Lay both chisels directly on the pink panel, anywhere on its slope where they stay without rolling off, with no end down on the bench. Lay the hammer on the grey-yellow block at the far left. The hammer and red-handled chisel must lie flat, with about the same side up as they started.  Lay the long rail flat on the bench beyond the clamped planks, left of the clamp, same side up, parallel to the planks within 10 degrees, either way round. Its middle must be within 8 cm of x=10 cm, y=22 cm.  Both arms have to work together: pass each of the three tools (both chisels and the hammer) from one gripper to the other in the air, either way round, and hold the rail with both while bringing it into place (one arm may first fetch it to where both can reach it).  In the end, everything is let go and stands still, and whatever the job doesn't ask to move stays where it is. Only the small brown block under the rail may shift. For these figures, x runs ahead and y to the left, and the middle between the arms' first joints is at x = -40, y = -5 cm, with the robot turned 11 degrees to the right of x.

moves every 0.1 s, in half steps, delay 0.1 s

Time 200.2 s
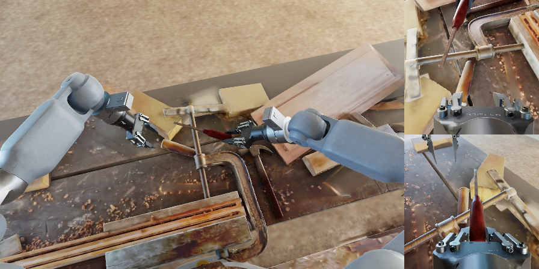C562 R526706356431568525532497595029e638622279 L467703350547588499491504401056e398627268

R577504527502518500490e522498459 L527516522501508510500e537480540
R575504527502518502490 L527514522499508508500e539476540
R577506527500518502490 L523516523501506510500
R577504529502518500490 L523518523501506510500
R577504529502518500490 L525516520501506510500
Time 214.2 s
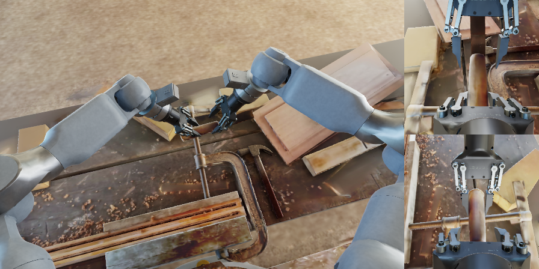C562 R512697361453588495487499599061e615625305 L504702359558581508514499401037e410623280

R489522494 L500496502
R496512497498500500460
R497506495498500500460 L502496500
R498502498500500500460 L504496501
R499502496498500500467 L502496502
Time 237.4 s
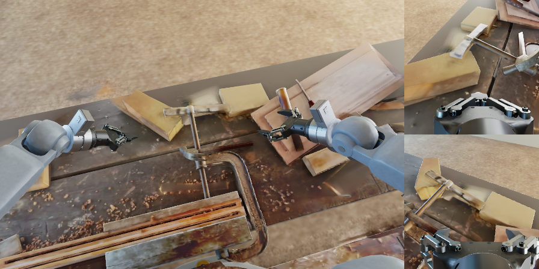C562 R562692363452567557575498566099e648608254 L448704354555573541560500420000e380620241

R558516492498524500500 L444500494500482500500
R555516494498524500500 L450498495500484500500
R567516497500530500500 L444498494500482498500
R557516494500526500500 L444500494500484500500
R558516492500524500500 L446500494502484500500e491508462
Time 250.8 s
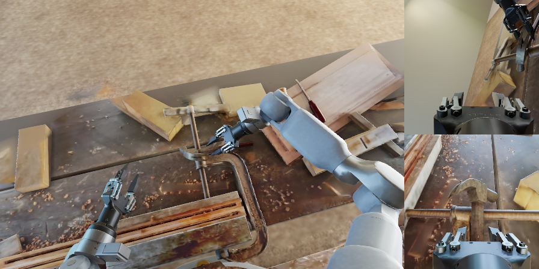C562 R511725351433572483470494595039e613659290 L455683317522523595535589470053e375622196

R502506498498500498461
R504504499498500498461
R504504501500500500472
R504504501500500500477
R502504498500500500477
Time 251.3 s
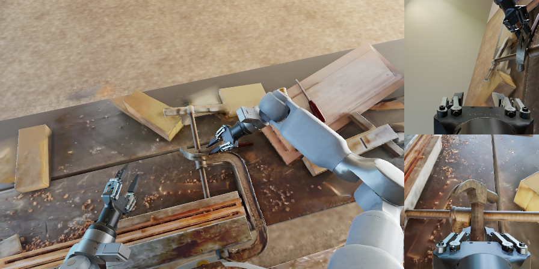C562 R511725351433573483470495595024e613658291 L455683317522523595535589470053e375622196

R502504498498500500477
R502494498 L508498499503504505500
R502484500 L514498500505508509500
R500460498 L528500502508514515500
R496436497 L540496504513520522500
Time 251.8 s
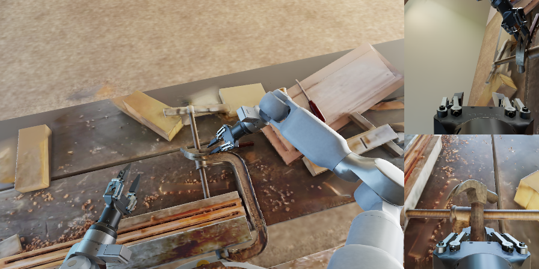C562 R513724350435574482470497595024e614657292 L459682317526521594528592472053e375623197

R488416498497500504490 L546494507514522526500
R484408498493502505490 L546494507514522528500
R483412492489502505490 L548492507516524527500
R484416486485502504490e503466519 L546492507516524527500
R481418479479502505490e501464522 L545494509516524527500
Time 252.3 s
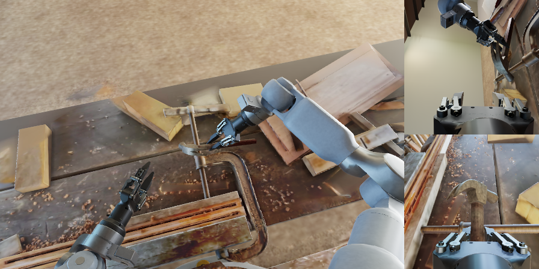C562 R510707347434571476472506596024e615652294 L471679317542516589499599483053e375625201

R483424475475502505490 L547492509516524527500
R480428469471502504490 L548492507516524527500
R479428465467504503490 L548490507516524527500
R483450479481502505490e500470516 L525496506510514516500
R486458484483502504490e504464515 L521496507508510513500e501512508
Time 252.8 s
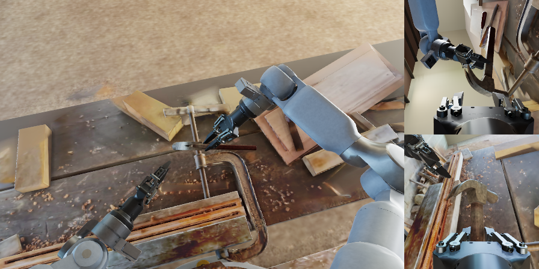C562 R506693339432562461473529592024e614647297 L483677318556515581477597499053e375627206

R491456480480502501490 L527496506510514518500e503514510
R487450478479502505490 L529488508510514516500
R488464486489500505490 L513492508507508509500
R490470488492500503490e505468511 L511490510507506509500
R490466488489500505490e506460513 L513492510507506509500
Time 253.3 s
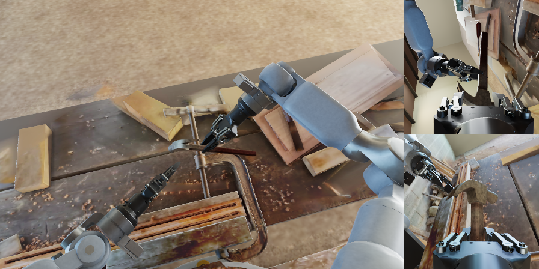C562 R505688335431556454475541588024e614643299 L488677317562517577467594506053e375629208

R495468491490500503490 L515490508507508507500
R495474493492502503490 L511492508507506507500
R493474491493502503490 L507492509505504507500
R493472491493500503490e505468507 L507492509505504505500
R495476495495500503490e505460509 L505490509505504505500
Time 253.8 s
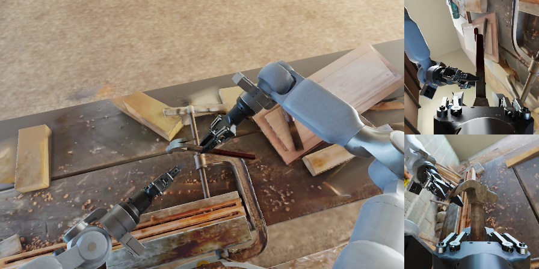C562 R504684331430552450476549584024e615638301 L492676318565518574461591512053e375629211

R496476497495500503490 L505492509503502505500
R497478495495502503490 L507492509505502505500
R495478495 L507492505504502503500
R496482497e501474506 L501492506
R496484499e501474506 L499494506
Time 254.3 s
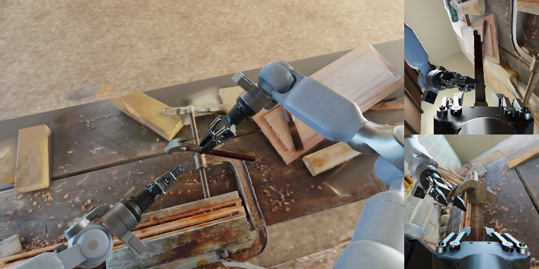C562 R503682331430550449476551583024e616634302 L493676318566519573459590515053e375630212

R498484502 L499494506
R496484501 L499494506
R496484501 L499494506
R496484499 L499494506
R496484499 L499494504
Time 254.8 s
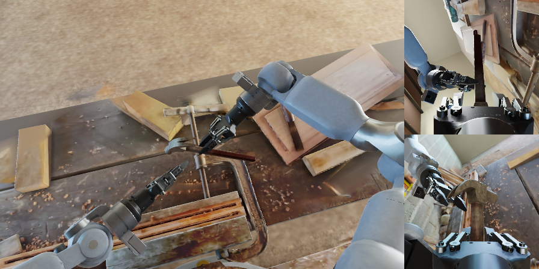C562 R503682331430550449476551583024e616631302 L493676318566518573459590515053e375630212

R498488500 L499496504
R498488502
R498488502
R498490500
R498492500
R498492500
R498492500
R498492500
R498492502
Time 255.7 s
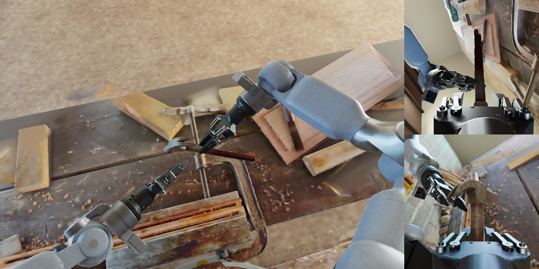C562 R503681331430550450476550583024e616631302 L493675319566518573459590515053e375630212

R498494500
R498496500
R498496500
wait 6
L503502507502502500500
L506502513
L514504528504502501500
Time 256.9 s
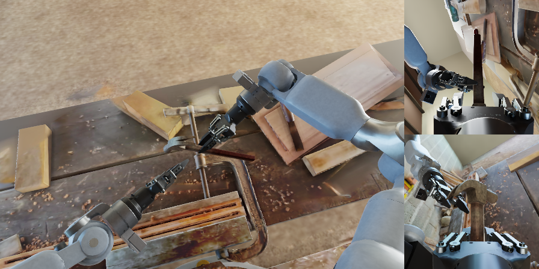C562 R503680331429549450476550583024e616631302 L493676320567518573459590516053e375630214

L521506537506504501500
L519508537506504501500
L510506528
L509504522504502501500
L509502520
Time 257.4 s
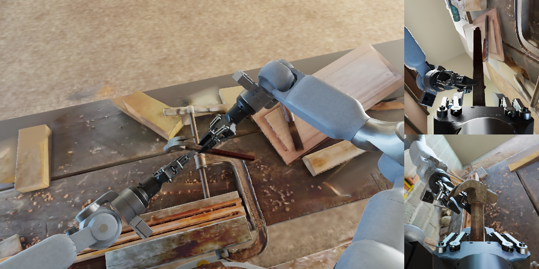C562 R503680331429549450476550583024e616631302 L498677328568515571459589520053e377635222

L508504517
L508502513502502500500
L506504513
L505502509
L505502509502500498500
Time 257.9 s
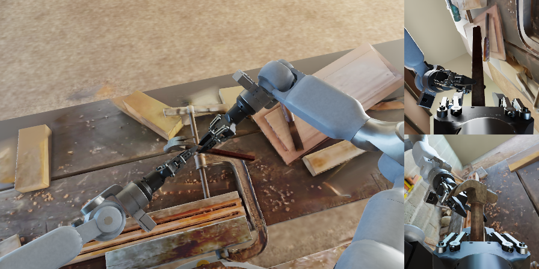C562 R503680331429549450476550583024e616631302 L500677331569514571459589522053e379637226

L506502511
L503504507502500500460
L502502500500500500460
L500502498500502500460
L501502496500502500476
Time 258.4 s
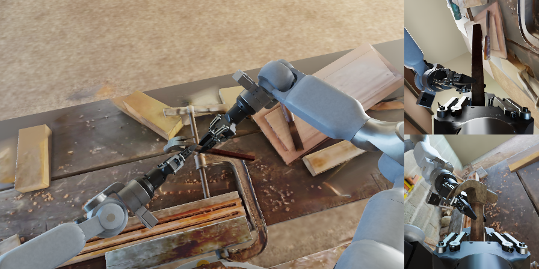C562 R503680331429549450476550583024e616631302 L500677333569513571460589523024e379638228

L501502496500500500476
L503502496500500500476
L503502496
L501502496
L501502496
L503502496
L503502496
L501502496
L501502496
L503502496
L503502496
L501502496
L501502496
L503502496
L503502496
R502500500498500500529 L501502496
R500500500498500500529 L501502496
R500502500500500500525 L503502496
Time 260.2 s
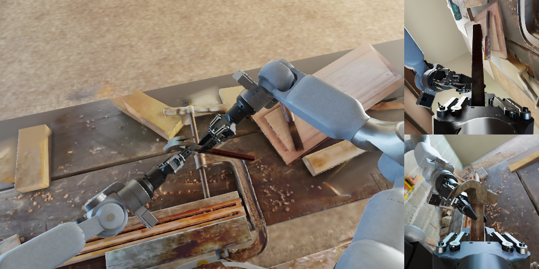C562 R503678330429548449475551582043e616631302 L500679333569514571459588522024e379638228

R504512503501500496509 L505494497
R506514503 L505492497
R505514505 L505492497
R506518503 L505492495
R513514508501504496500 L501490496
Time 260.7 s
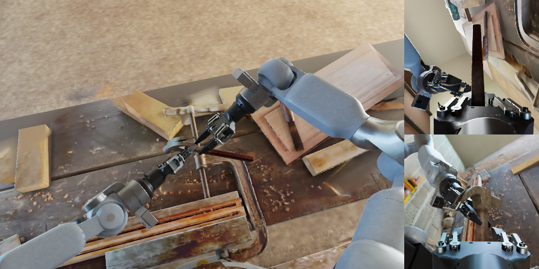C562 R502678331429548448474550582051e616630302 L500679333569514571459588522024e379638228

R518508513501506496500 L492490497
R541498526501516496500 L476484497
R557488537503522496500e547464466 L462476499501498496490
R560492535503520496500e545460468 L461472503
R559502527503522494540 L459476504499494492490
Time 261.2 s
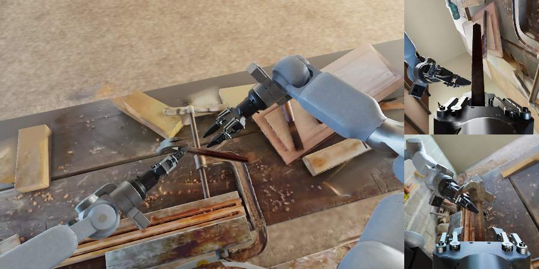C562 R510674336424548456482550585051e622627297 L494678332568514572460589521024e378635223

R561508523503526494540 L453480505498492488490
R572516520503532494539 L441492506494486483490
R570522516503534494520 L434502507491484480490
R575530511503534492508 L430506510489480478490
R576532509505534493500 L428506510489478476490
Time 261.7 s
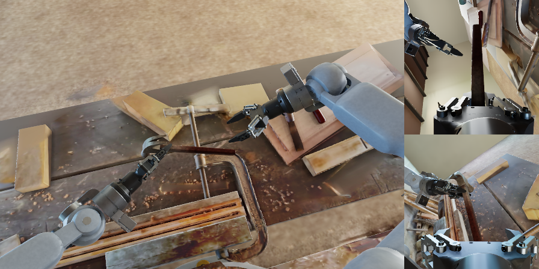C562 R527674342416551481508547588099e637621280 L478678333561510579472596509024e376632214

R576532509505536493500 L428508508490478474490e499504464
R576532507505536493500 L428510510490478474490e501504466
R574532507505536493500 L428510510490478474490
R576534505503536492500 L428510508489480476490
R576536503503536494500 L428508508489480476490
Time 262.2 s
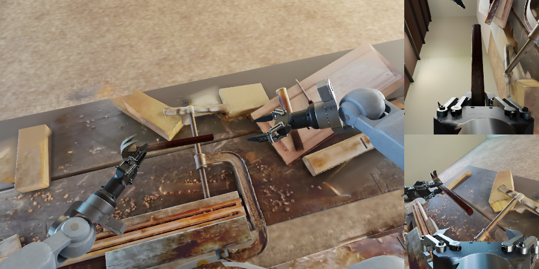C562 R542677345416553509535541584099e646614261 L462682335547508588493600495024e376632208

R576534505503536494500 L428508510489480476490
R576536503503536492500 L430506508490480474490
R576534503503536492500 L428506508490478474490
R577534501503536492500 L428506508489478476490
R578534503503534494500 L430506508489480476490
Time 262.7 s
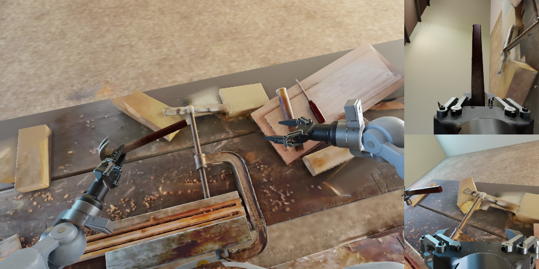C562 R560681349425554538561536570099e649606244 L444687337531511594517597483024e375630203

R576534503501534494500 L430504510491480477490
R580536503501536492500 L428504510491480477490
R577532501501536492500e494462469 L428504510490480474490
R577534501499536494500e493462477 L428504510490480474490
R577532501499536492500 L430504510491480477490e503498482
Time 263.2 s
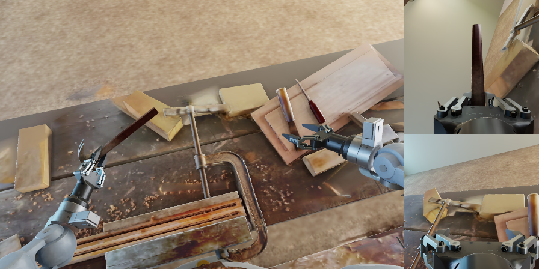C562 R579686352444554564583531546099e649598233 L423693338514519597545586477024e375628200

R579532501499536492500 L430504510491480477490e502498484
R577532499499536492500 L428506510489480476490
R579532501497536492500 L428504510489480476490
R577530501497534492500 L428500512491480477490
R577530501497534490500 L427494514493480477490
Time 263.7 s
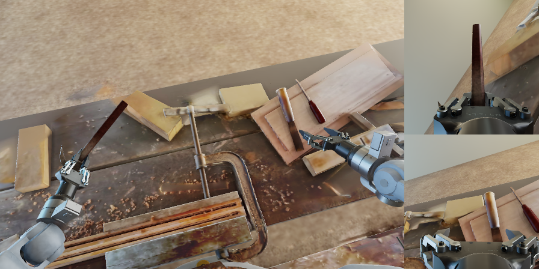C562 R596690355468555577594527521099e648595230 L407698339502529596565572477024e375626197

R577530499495536489500 L427496516491478477490
R575528501495536491500e499494518 L425496516491478477490
R572528502497534492500e501498524 L425494516493480477490
R574530503495534491500 L423494515493480479490
R574528503495536491500 L421496515491478478490
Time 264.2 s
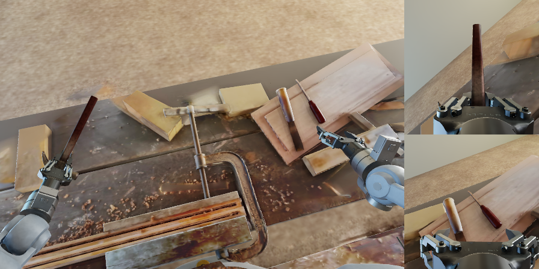C562 R615695357500557582597520486099e648596234 L388704340490543590584551485024e375625197

R576526503495536491500 L421494517491478477490
R574524503495534491500 L422492519493480477490
R578524505497534490500 L422494519493480477490
R578522507497536490500 L422496519493478477490
R578524505497536492500 L421494519493478479490e503520510
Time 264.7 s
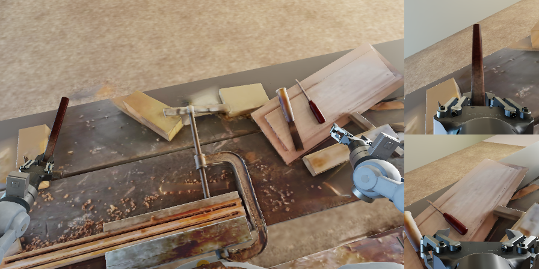C562 R633700359529558576588514455099e649602242 L370709341485557581595530497024e375626199

R578520507497534492500 L422496519493478479490e502524512
R580520505495536489500 L423504515493478477490
R580520507497536490500 L428518508491480478490
R576524509497536492500 L428516512493480479490
R578528507495536491500 L433514515495480481490
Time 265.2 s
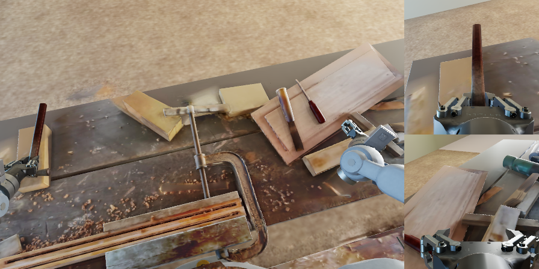C562 R650705362555557562570508430099e648610253 L354717342484569571599510513024e376632204

R574528509495534491500 L439518514496482483490
R552518503497522493500 L462506511499488490490
R544516502497520493500 L474500510503492494490
R546520501495522493500 L482498514505496495490
R542522502495520495500 L484502514503496494490
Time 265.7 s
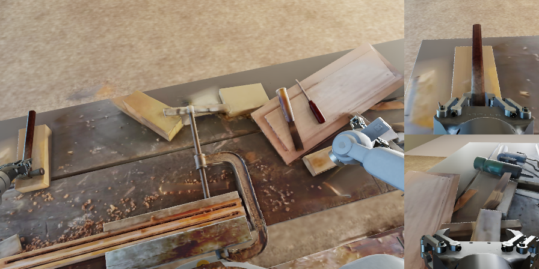C562 R661710364569556546554504416099e645617263 L347724342484574565598502522024e376636209

R538514499497516495500 L484498512
R533512499499512496500e494524513 L488494510
R527512498497510495500e494524511 L494490511
R525516492495510495500 L496492512
R523514493497508495500 L497494510
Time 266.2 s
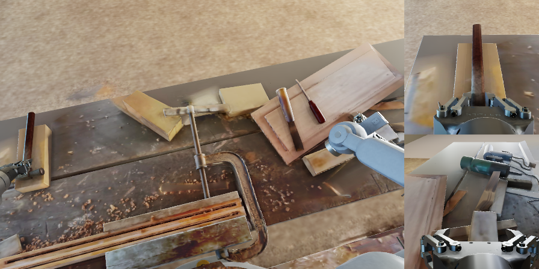C562 R666713366574556538544503410099e643622268 L345726342484574565597501523024e377637210

R523510493497508495500 L497496508
R523510493497508495500 L497498506
R517508494497506495500 L497498506e497490506
R515506494496506497500 L497500506e497490506
R515506494496504497500
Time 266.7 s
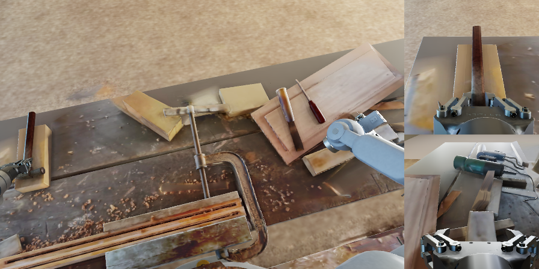C562 R669715366576556534539502408099e642625271 L345726343484573566597501523024e377637211

R513502494
R511502494
R509502493
R509502493
R509502493
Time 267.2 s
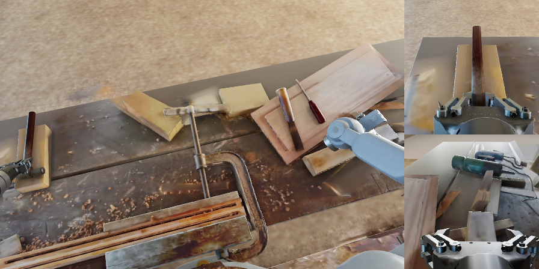C562 R669715366576556533539502408099e641625272 L345726344484573566597501523024e377636212

R507502493
R505502493
R505502495
R505502495
R503502494
R503502494
R505502497
R505502497
R503502496
R503502496
R503502496
R503502496
R507508497
R510514497
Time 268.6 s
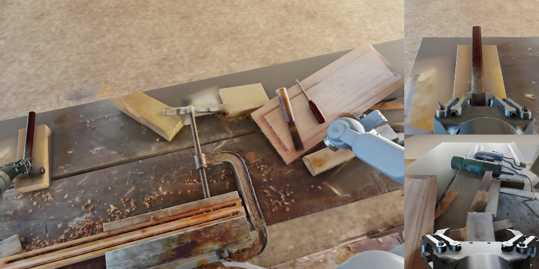C562 R670716366577555532539500408099e641626272 L345726344484573566597500523024e377636212

R521536505
R533556509
R528542502
R526528500
R521530507
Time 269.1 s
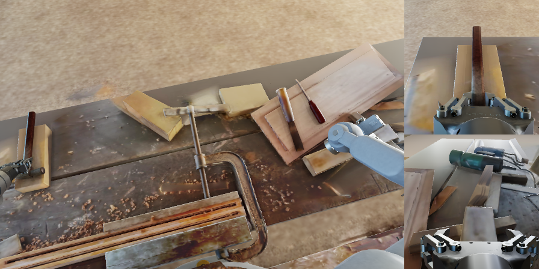C562 R675724367577555533539500408099e639629274 L345726344484573566597500523024e377636212

R518528503
R514516500
R508506499500500498460 L500500500500500500527
R502502498500500498460 L500500500500500500527
R500502498500500500460 L500502498500500500523
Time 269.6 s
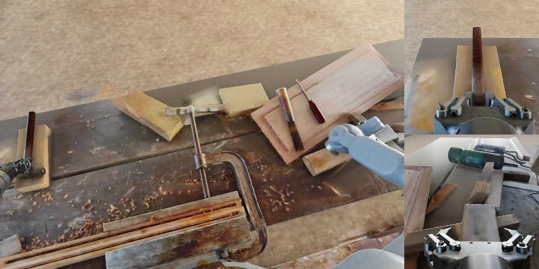C562 R678728368577555532539500408072e638632276 L344725345484572567597500523043e377636212

R500500500500500500460 L503510492498500500507
R499500504500500500460 L503508494
R497500504500500500460 L505510495
R497500504500498500460 L505510495
R497490504 L505502493
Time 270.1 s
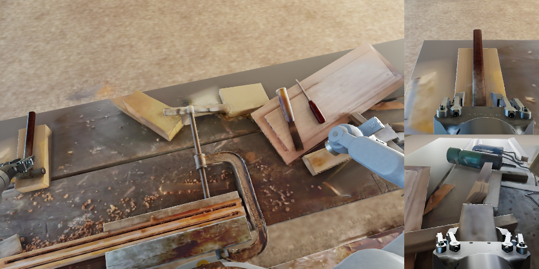C562 R678728367578555531538500407067e638631275 L344725344484572567597501523049e377636211

R497480504502494500490 L505496491
R495456503502488500490 L506476485e494474485
R499432504502486498490 L507460483e493468479
R497420506502482498490 L513454480
R486424510504480501490e527456449 L521460479496504499500
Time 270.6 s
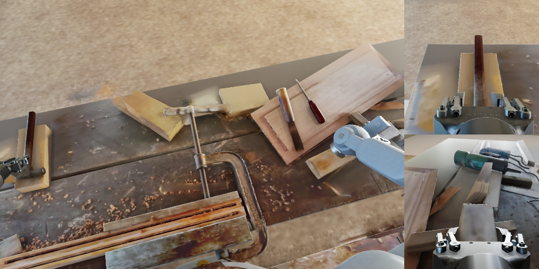C562 R676720367574555538547498412067e642624269 L344717341483572567597501524049e375631207

R474432512504476501490 L530458486496508499540
R468438512504474499490 L531456492498510502540
R458448508502472498490 L541464496498512502540
R452452511502468500490 L547470497498514502525
R444460512502466500490 L554478502496518501513
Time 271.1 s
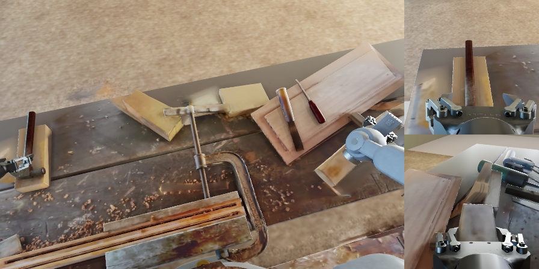C562 R667708369562556556567500426067e647614259 L352707339488574567599502516098e375626203

R440464512502464498490 L558482502495520503505
R434470513500464498490 L562486505495522503500
R432472512500464498490 L566488505495524503500
R431470514502464498490 L566490505495524503500
R434470513502462500490 L570494506493524503500
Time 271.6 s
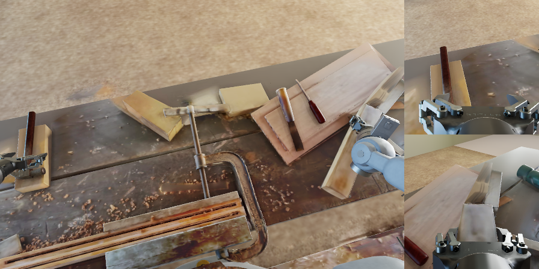C562 R651703371543556571586499449067e648607252 L365702340497575566600505499102e375625202

R434470513502462500490 L572496506493524503500
R437468513502464498490 L570496506493524503500
R435468515502464498490 L568498502493522503500
R433468515504464499490e497472490 L570498504493522503500
R435464517504464501490e497472493 L570500502493524503500
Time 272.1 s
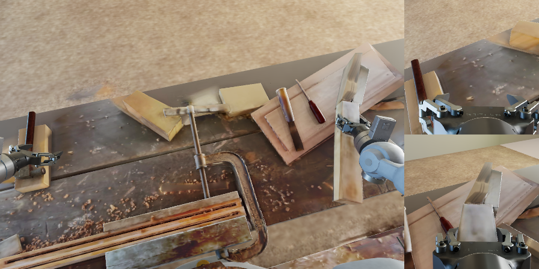C562 R631699373514557581599499484067e648601247 L382699342509578562597508477102e375625206

R435466517502464498490 L570498504493524503500e498492526
R437464517504464499490 L566498503493524505500e498484528
R435464519504464501490 L568496504493524505500
R439466518504464499490 L566496503493524505500
R439464518504464499490 L566498501493524505500
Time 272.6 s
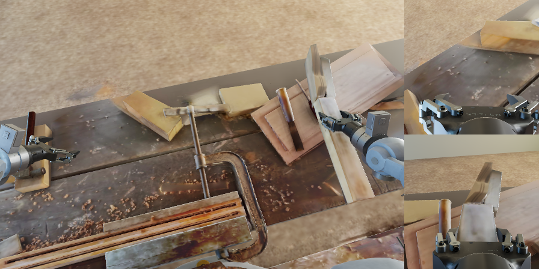C562 R614695375488558581599500515067e648598246 L397696344517580557590510458102e374622212

R437466515504464501490 L566496503493522503500
R435468515506464501490 L566496503493522503500
R434470511506464499490 L564496503493524505500
R434474509504464499490 L564498501493524505500
R432476506504462501490 L563498501493522505500
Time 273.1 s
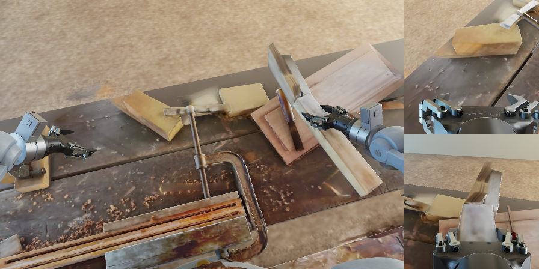C562 R595692375460558570587499550067e648601249 L415693346527583548578510439102e375618222

R433476504504462503490 L560498503493522505500
R435478501504462501490 L562496503493524505500
R435480501506462501490 L560496505493522505500
R434482499506462501490 L558498504495522505500
R432484496506462501490 L558498504495522505500e515468549
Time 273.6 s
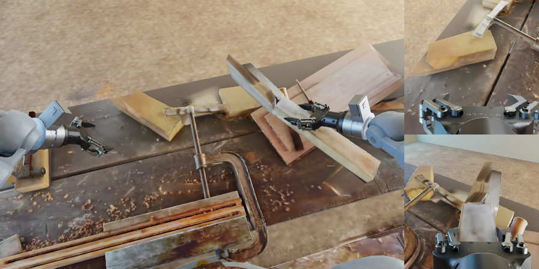C562 R578692371437559551563499578067e647609255 L431690347533586539564510424102e377614233

R432482494504462503490 L558498502493522505500e519462553
R432484494504462503490 L558494504493522505500
R432484496506462503490 L556496506495522505500
R430484494506460503490 L556498504495522505500
R430482494504460503490e473570549 L556498504493522505500e531466555
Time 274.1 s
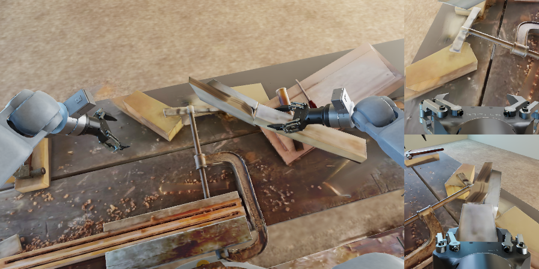C562 R560694366423559525531500595067e644622265 L447687349537589528546509412102e382607246

R430482496504462503490e466572552 L558496506493522505500e534460557
R430484496504464503490 L553494508495520507500
R433490490504462503490 L554496506495520505500
R430484494505462505490 L554498506495522505500
R440488495504466503490 L546500505495518505500e540470548
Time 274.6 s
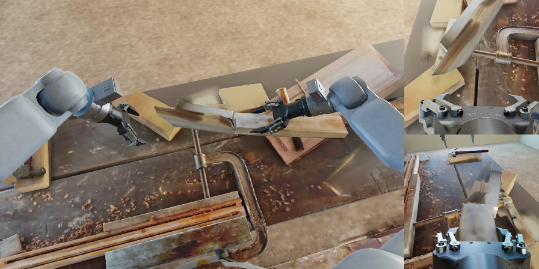C562 R543694361419558497495499600067e635636279 L463684350539591517527506404102e390600258

R458488500502478502490 L532500505495512503500e533470535
R465486501502482502490 L520502503497508504500
R470488500502482500490 L518504503497508504500
R468488499502484502490 L520504501495508503500
R476486501504488503490 L514504502497506504500
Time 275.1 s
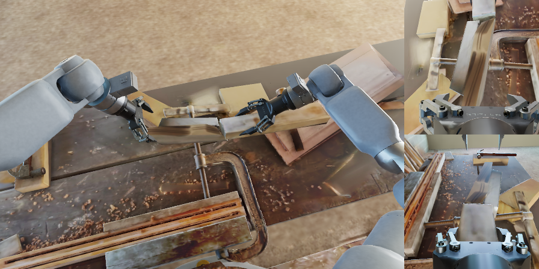C562 R533694359421558481476499597067e626641289 L471682351539592511517504402102e397595265

R482490501504490503490 L508506503497504504500e520478515
R486488502502492502490e492482517 L506508499e519476511
R486488502502494502490e493478519 L504506501499502504500
R487486504502494500490 L504506501500504502500
R487486504502494502490 L508508499
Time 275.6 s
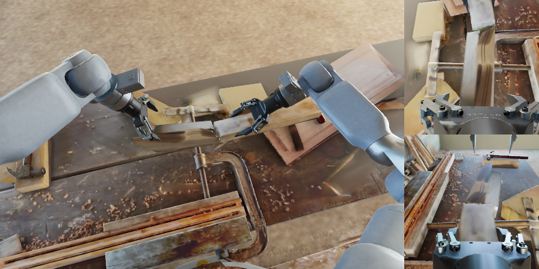C562 R530695358423559476470499595067e623640293 L473681351538592510514504401102e400592268

R484488502502492502490 L504508501497502504500
R488490502 L502508498e517484510
R493488505e499482508 L500508498e513484506
R497486506e503480505 L494508499
R501486506 L496510497
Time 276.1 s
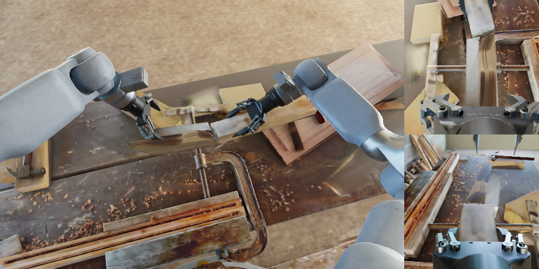C562 R528695358424559473466499594067e620639296 L475681352538592509512504401102e402590269

R501486508 L498510498
R499486506 L498508498
R497486506 L498508498
R497486506 L498508498
R497486506 L498508498
R497486506 L498510498
R497486506 L498508500
R497486506 L498506500
